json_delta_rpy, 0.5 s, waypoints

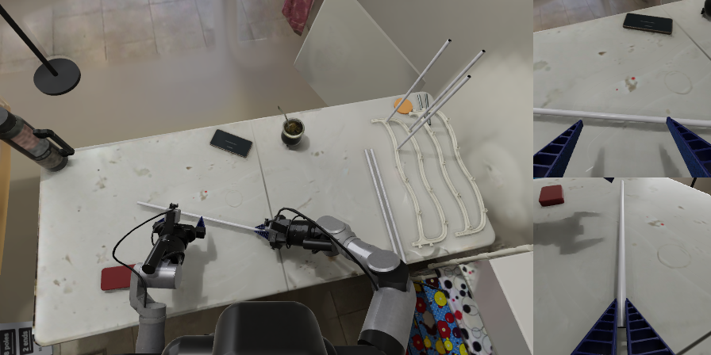R 397 -26 40, 17 84 -51, 98 -20 0, 11. L 428 220 114, 78 -12 -62, -13 -99 4, 103. Camera 153 4 1216, 36 -6 -93, -1 -100 5

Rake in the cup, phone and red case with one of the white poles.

{"right": {"position": {"x": 81.7, "y": -97.0, "z": 1.2}, "rotation": {"roll": 0.3, "pitch": 0.3, "yaw": -25.7}, "grip": 0.00}}
